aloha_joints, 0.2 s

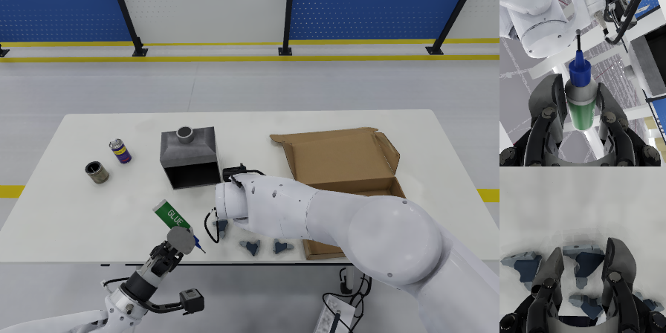R joints -3 -104 -42 -45 55 42 25, 508 57 30, 34 1 -94, 11 -99 3, 46. L joints 33 -21 24 -114 175 24 -57, 371 178 214, 81 -57 12, 40 41 -82, 34. Camera 145 25 774, 58 2 -81, 1 -100 -2
[0.575, -0.359, 0.411, -1.981, 3.057, 0.417, -0.995, 0.29, -0.047, -1.823, -0.726, -0.789, 0.960, 0.728, 0.444, 0.38]

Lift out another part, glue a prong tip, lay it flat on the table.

[0.550, -0.364, 0.439, -1.980, 3.054, 0.419, -1.002, 0.00, -0.081, -1.877, -0.765, -0.702, 0.936, 0.723, 0.486, 0.01]
